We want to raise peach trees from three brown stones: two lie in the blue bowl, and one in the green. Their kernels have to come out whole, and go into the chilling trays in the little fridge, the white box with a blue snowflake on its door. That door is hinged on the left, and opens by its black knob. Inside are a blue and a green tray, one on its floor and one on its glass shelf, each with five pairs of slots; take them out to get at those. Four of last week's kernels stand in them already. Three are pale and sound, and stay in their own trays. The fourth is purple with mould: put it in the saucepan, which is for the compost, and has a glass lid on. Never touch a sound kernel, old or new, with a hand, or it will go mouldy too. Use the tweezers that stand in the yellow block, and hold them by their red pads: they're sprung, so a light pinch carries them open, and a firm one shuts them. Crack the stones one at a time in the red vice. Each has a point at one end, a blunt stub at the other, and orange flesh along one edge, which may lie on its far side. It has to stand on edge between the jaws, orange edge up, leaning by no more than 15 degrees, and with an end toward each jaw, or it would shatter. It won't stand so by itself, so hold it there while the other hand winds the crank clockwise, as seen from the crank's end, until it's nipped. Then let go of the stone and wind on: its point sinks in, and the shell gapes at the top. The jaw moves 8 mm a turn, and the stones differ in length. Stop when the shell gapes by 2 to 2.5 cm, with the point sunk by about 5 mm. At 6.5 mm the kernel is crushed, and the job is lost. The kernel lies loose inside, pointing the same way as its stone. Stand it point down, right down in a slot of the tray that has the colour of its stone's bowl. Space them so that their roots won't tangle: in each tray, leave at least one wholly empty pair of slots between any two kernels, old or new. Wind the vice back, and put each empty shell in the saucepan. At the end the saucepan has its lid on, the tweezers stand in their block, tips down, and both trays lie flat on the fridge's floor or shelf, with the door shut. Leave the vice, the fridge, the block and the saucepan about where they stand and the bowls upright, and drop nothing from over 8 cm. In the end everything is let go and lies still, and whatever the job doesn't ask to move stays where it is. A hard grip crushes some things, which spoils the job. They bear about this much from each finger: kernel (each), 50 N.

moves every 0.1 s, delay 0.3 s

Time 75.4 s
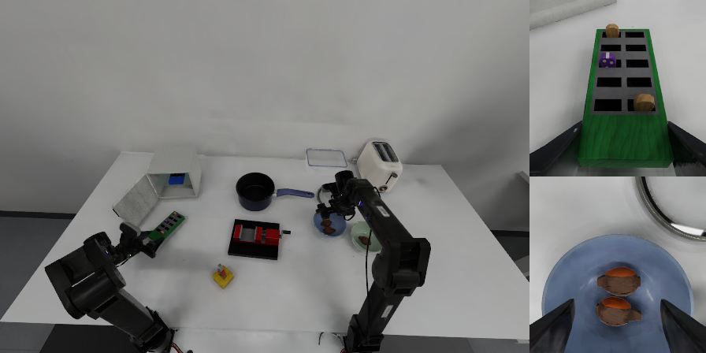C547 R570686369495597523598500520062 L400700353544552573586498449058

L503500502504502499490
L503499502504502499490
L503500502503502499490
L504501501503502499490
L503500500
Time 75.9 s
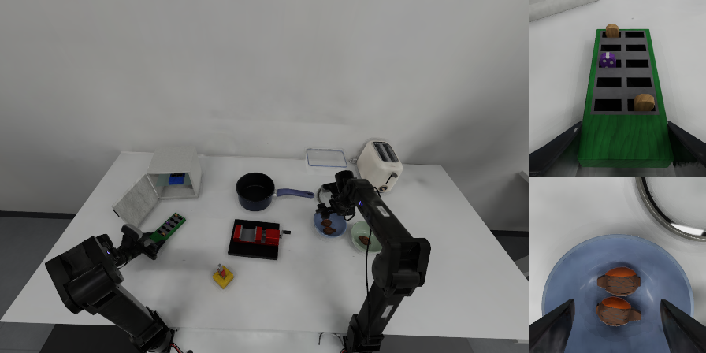C547 R570686369495597523598500520062 L400704353544552573586499449058

L503499499
L503498499
L503498499
L503498499
L503498499
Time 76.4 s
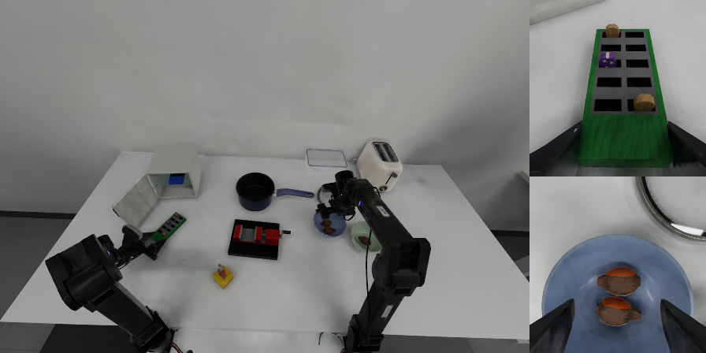C547 R570686369495597523598500520062 L400704353545550574585500448058

L502498499
L502498500
L501499500
hold
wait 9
L500499501500500500519
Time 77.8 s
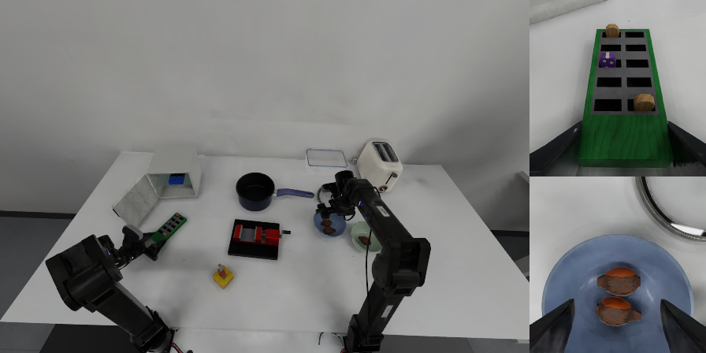C547 R570686369495597523598500520062 L401704353546550574585500448058

L500499500500500500519
L499501500499500500513
L498502500
L499502500
L499502499
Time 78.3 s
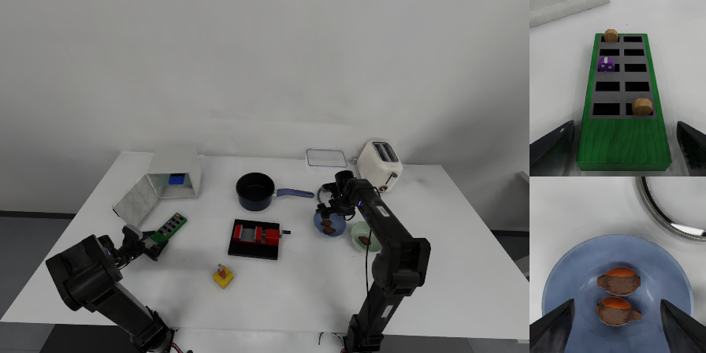C547 R570686369495597523598500520062 L401703353547548574585499447076

L499502499
hold
hold
L493492491
L487484481
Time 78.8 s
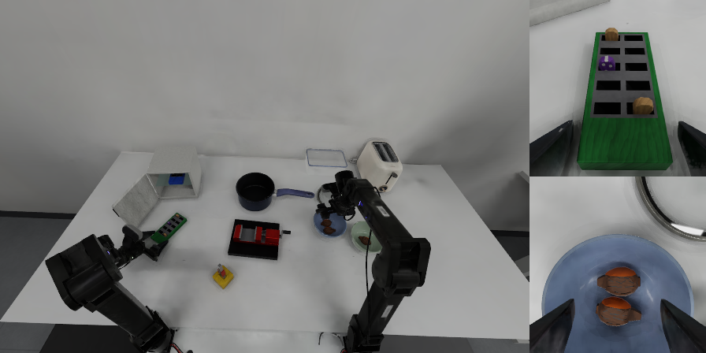C547 R570686369495597523598500520062 L401704353547549574585499447076

L494481493501496500500
L506482510501492499500
L509484525501489499500
L507485531501487499500
L507485534501486499500
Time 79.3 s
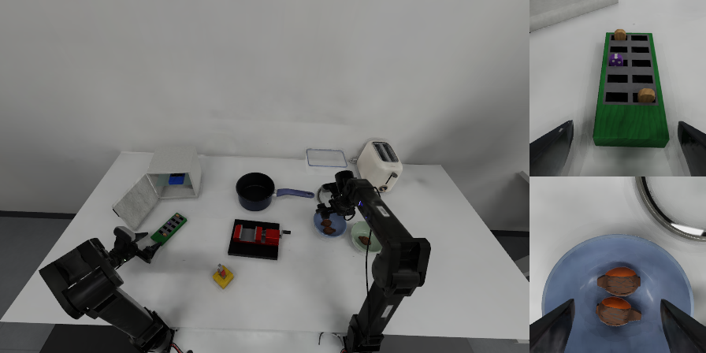C547 R570686369495597523598500520062 L399698351542550576587500451076

L506483535501485499500
L504484531501486499500
L503484531501486499500
L503481533502485499500
L503479536503485500500
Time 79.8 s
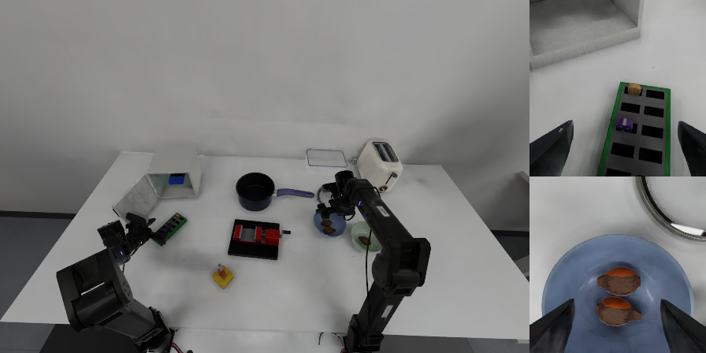C547 R570686369495597523598500520062 L404692366528550582595500468076

L500485523502490500500
L497481529502487500500
L497474541501482499500
L497467550502479499500
L493468549501478499500
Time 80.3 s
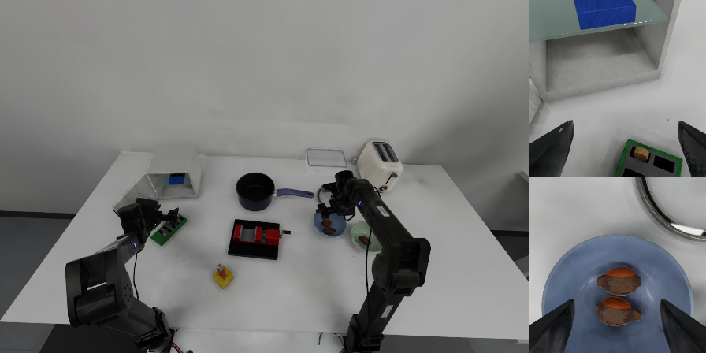C547 R570686369495597523598500520062 L406685379512549586599500485076

L493482528500485499500
L494495508500493499500
L496501500
L497499501
L498498501
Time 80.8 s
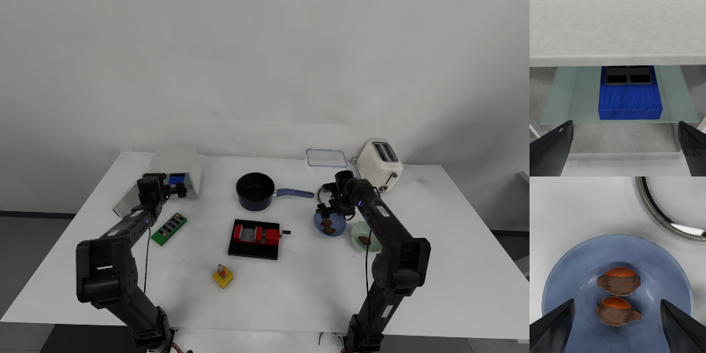C547 R570686369495597523598500520062 L407674396493548587600500508076

L498498501
L498498501
L498498501
L499499501
hold
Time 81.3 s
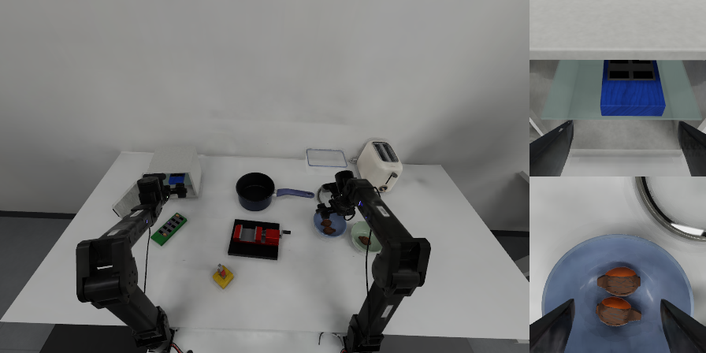C547 R570686369495597523598500520062 L406674396493549587600499509076

hold
hold
L504505512
L507510523
L505512526
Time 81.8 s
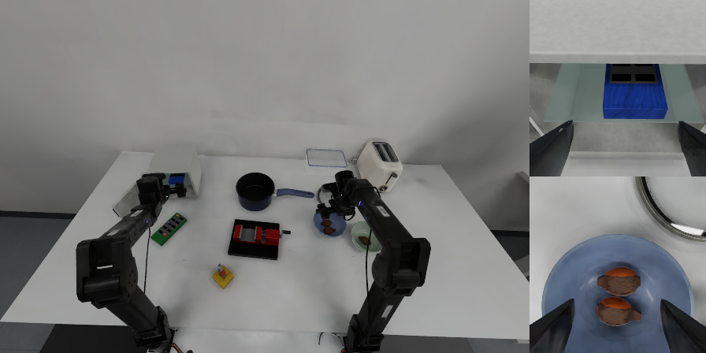C547 R570686369495597523598500520062 L406674397492548587600499509076

L501510525
L498507520
L499506515
L500502508
L501500503
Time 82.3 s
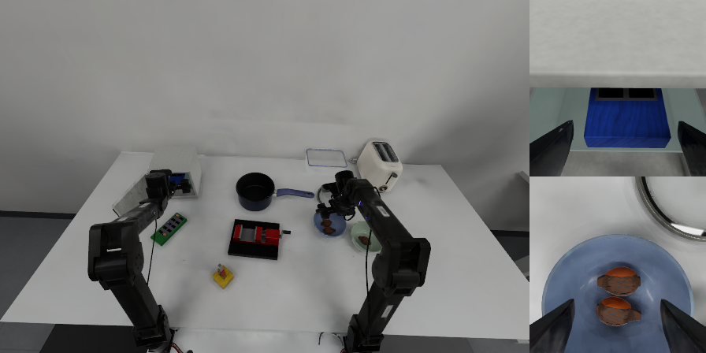C547 R570686369495597523598500520062 L407680408492548587600499509076

L501499501
hold
L501499501500500500472
L501499501500500500472
L501500500500500500484
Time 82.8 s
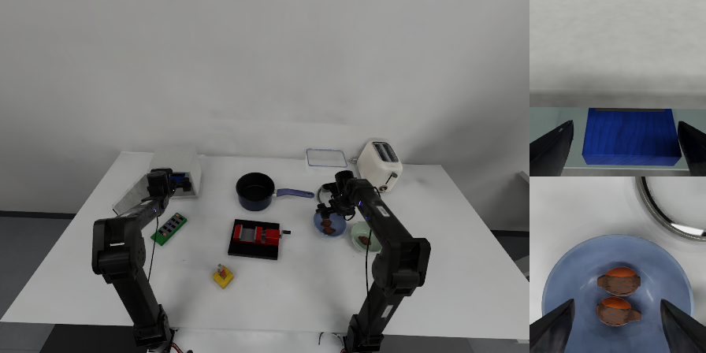C547 R570686369495597523598500520062 L407680409492548587600499509076

L501501500500500500490
L500500500500500500490
L500500500500500500490
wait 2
L500496499
L501491498
L502491483
L504492469
L504493473
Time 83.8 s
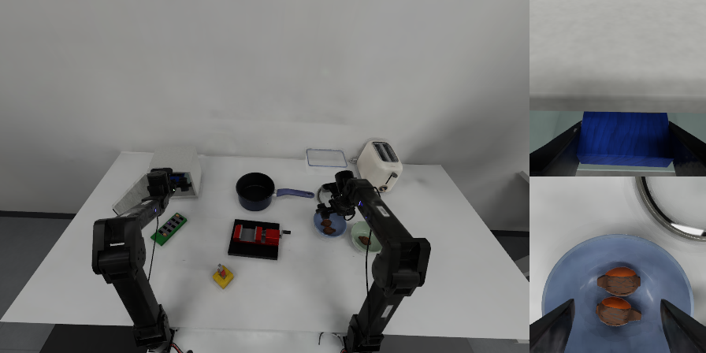C547 R570686369495597523598500520062 L407680409492549587600499510058

L504493474
L504493469
L503493469
L503492469
L504493467
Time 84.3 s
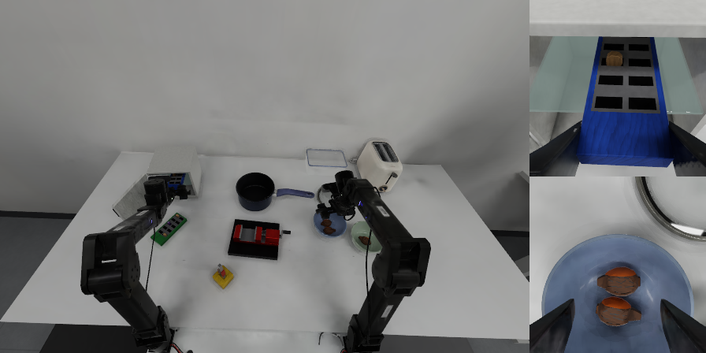C547 R570686369495597523598500520062 L409679394492550586600499510058

L504493470
L504494469
L505495465
L504496468
L504496473
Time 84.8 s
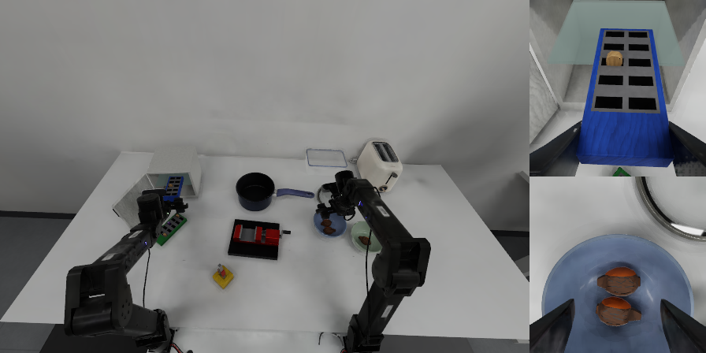C547 R570686369495597523598500520062 L410678378491549587599499510058

L504497474
L509505475500510501490
L513513476500518501490
L517518476500523501490
L519516476501524501490
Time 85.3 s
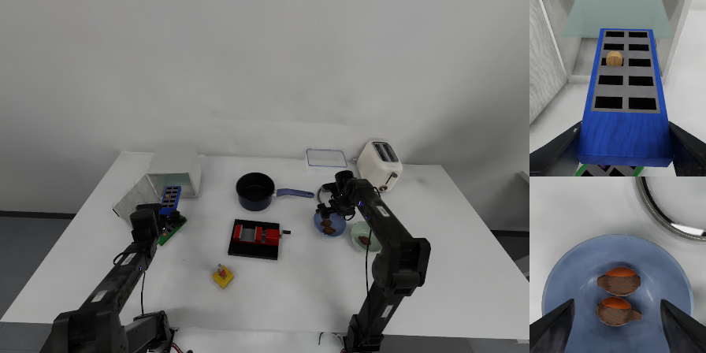C547 R570686369495597523598500520062 L411678364494548587600499508058

L519514476501525501490
L520515475501525501490
L521516474501525500490
L520517475501525500490
L515509484502518500490
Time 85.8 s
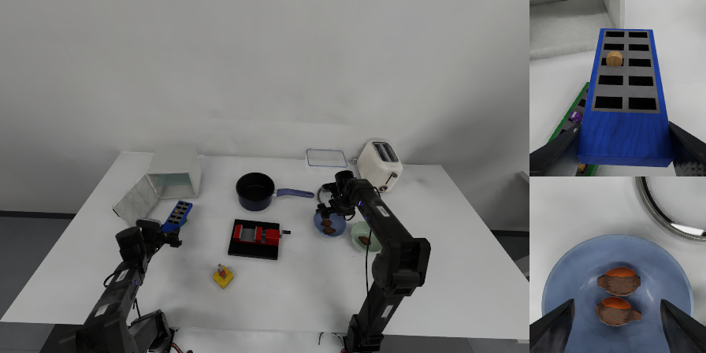C547 R570686369495597523598500520062 L417688352523551583597499474058

L512510488503513500490
L510513491503510500490
L509513491502509500490
L506509496503506500490
L505507499503504499490
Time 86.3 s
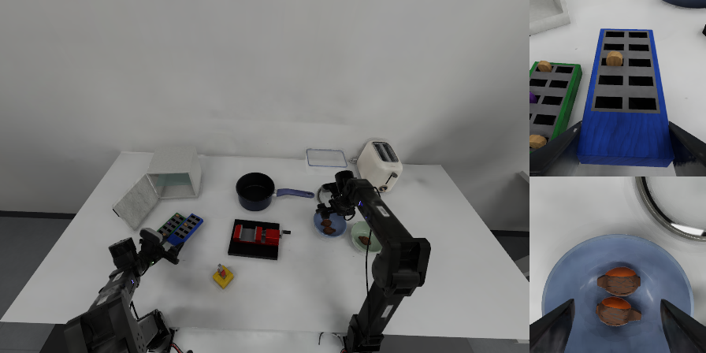C547 R570686369495597523598500520062 L422696344542552575588498452058

L504505500503502499490
L504503500503502499490
L504502500503502499490
L504503499502502499490
L504503499502502499490
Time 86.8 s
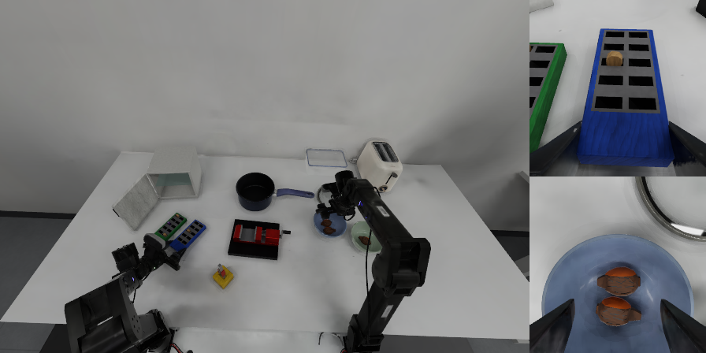C547 R570686369495597523598500520062 L423702344544552574586500449058

L504503499502502498490
L504500499502502499490
L504499498
L503499498
L503499498
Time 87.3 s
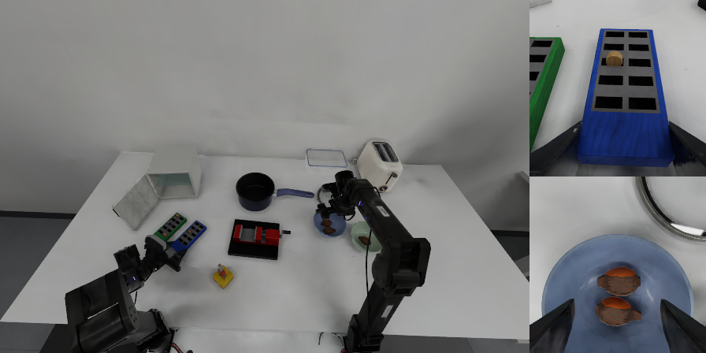C547 R570686369495597523598500520062 L423704344544550574586500449058

L503499498
L503499498
L503499499
L502499499
hold
hold
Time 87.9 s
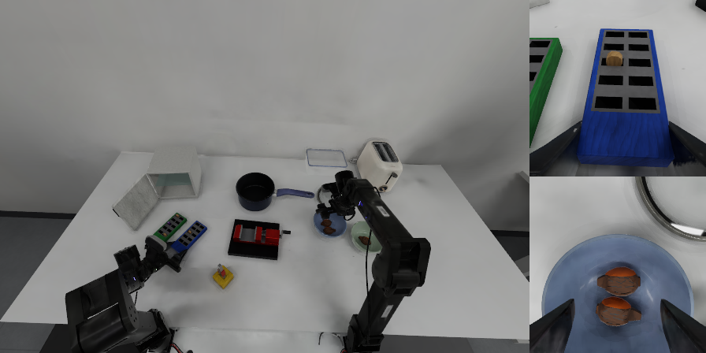C547 R570686369495597523598500520062 L423704343545550574585500448058

hold
hold
hold
L500500500500500500519
L500500500500500500519
L499501501500500500513
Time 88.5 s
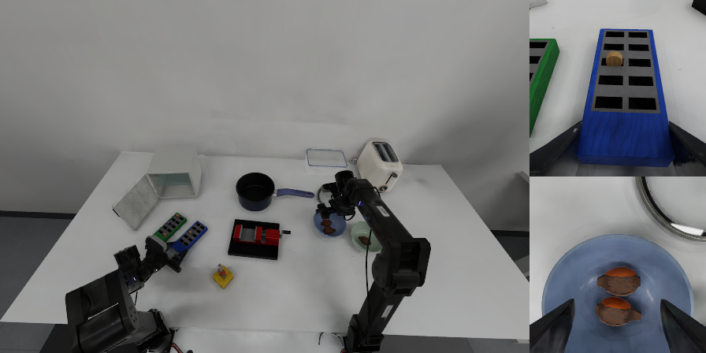C547 R570686369495597523598500520062 L424704343546550574585500448058

L499501501
L499501500
L499500500
hold
hold
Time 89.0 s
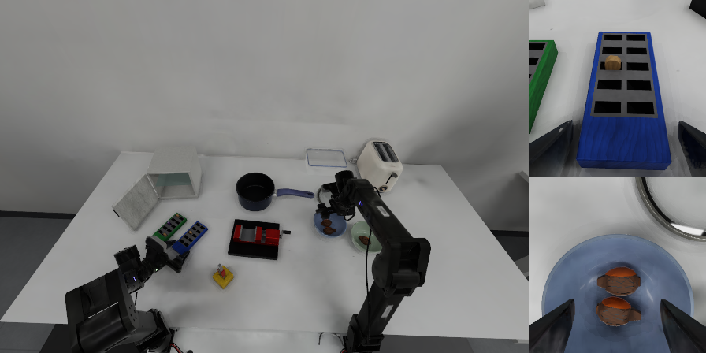C547 R570686369495597523598500520062 L424703343546549574585499447076

hold
L498487500
L497473501
L492474502494500502460
L489484501488500504460
L484494504483499507466
L481498507481499509485
L483500513480500510495
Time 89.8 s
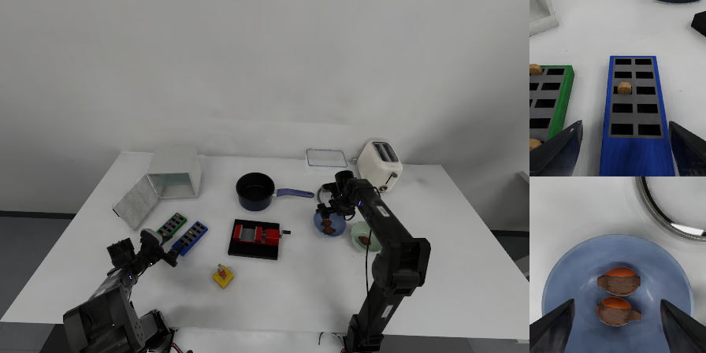C547 R570686369495597523598500520062 L420693345544554572585501447043

L486501517479500510500
L488502520480500510500
L488502520480499510500
L488502518481499509500
L490502514483498508500
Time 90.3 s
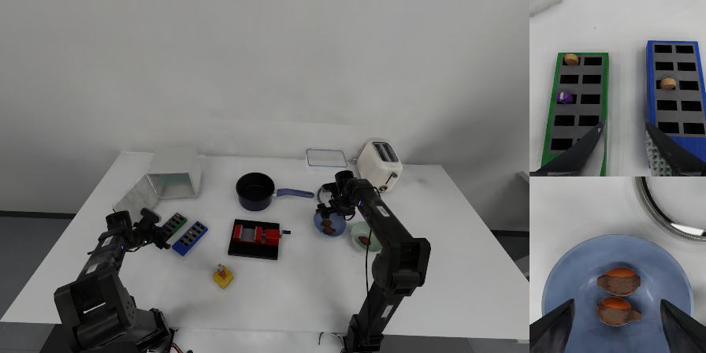C547 R570686369495597523598500520062 L412691354532579553585501447029

L493502510486498506500
L496502504491499503500
L497502504493499502500
L497501505493499503500
L497501506493499503500
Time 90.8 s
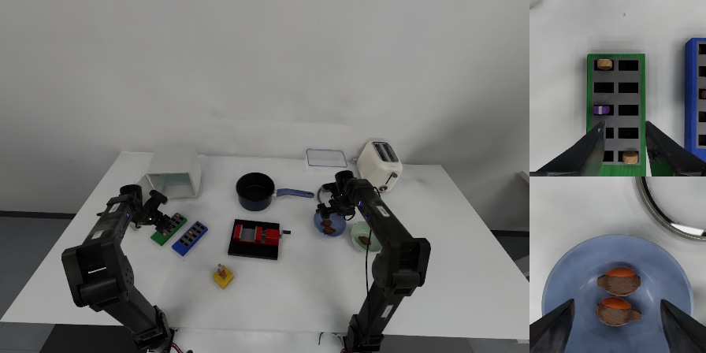C547 R570686369495597523598500520062 L408691363520592534585500448029

L498501505493500502500
L498501504494500502500
L498501504494499502500
L498501504494499502500
L499502502495499501500
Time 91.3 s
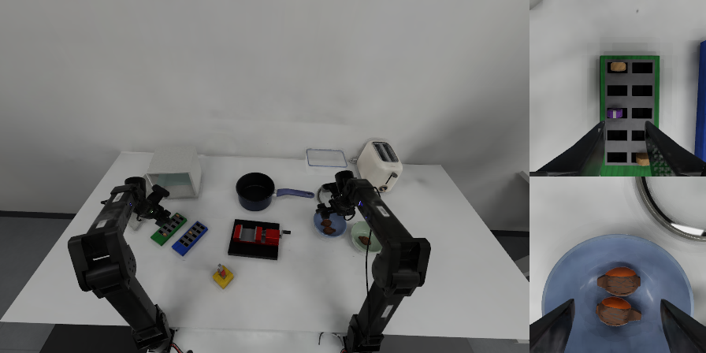C547 R570686369495597523598500520062 L406691366516595526585500448029

L501502499
L501502498
L501502499
hold
hold
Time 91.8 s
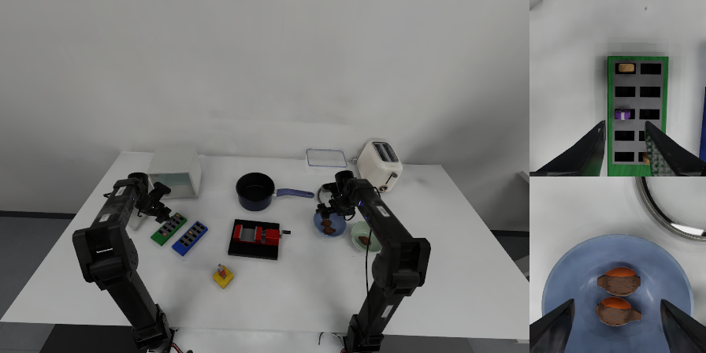C547 R570686369495597523598500520062 L405691367513597522585500448029

hold
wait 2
L500514500500501500500
L499527501
L499528501
L499520503
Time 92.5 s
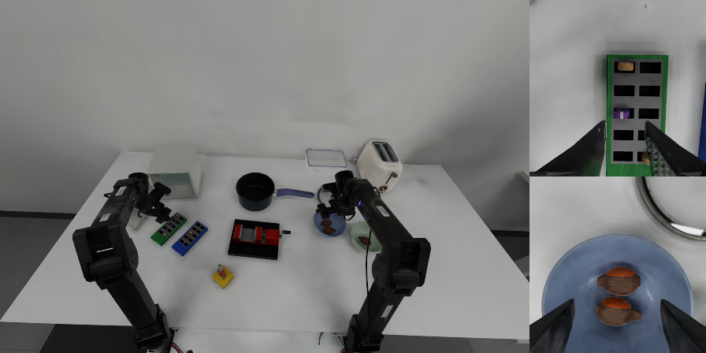C547 R570686369495597523598500520062 L405692367514597521586499449029

L499509503
L500504502
hold
hold
L500501500501501500480
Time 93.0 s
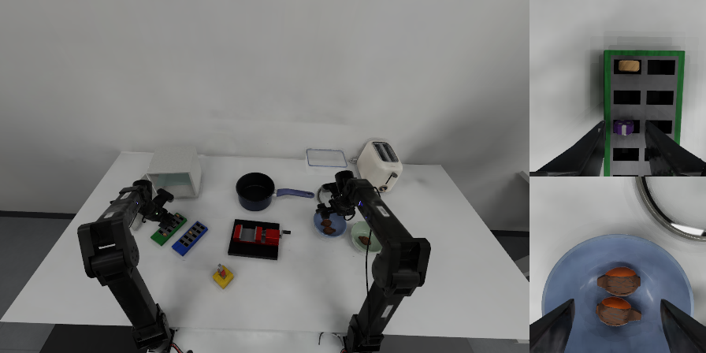C547 R570686369495597523598500520062 L405701367514597521586499448029

L500501500501501500480
L500500500501501500490
hold
hold
hold
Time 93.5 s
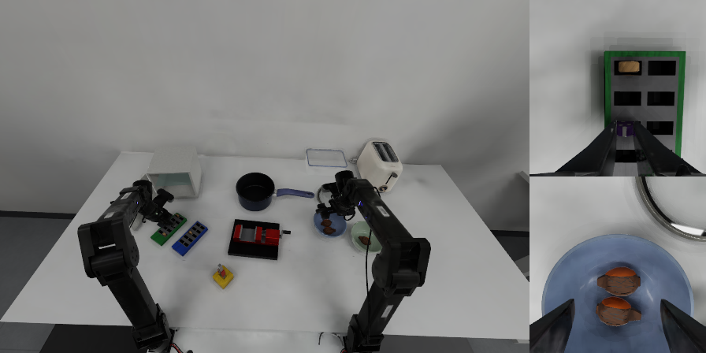C547 R570686369495597523598500520062 L405701367514597521585499448013

L500500500500500499505
hold
L500490500
L500480500
L507469504
L515462506502500499500
